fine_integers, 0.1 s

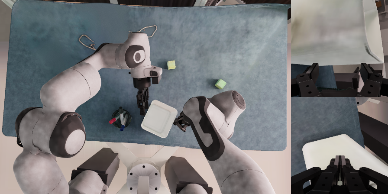R 352 -116 127, -30 49 -82, -84 26 47, 1. L 390 29 114, -89 -19 -42, -45 14 88, 64. Camera 365 20 1170, 8 1 -100, 12 -99 0
35238,-11627,12690,-16410,24803,9465,127,38992,2904,11442,14496,-14850,-7085,6362

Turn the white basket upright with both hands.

35272,-11389,12409,-16265,24755,9586,29,39260,2615,11007,14565,-14915,-6901,6367
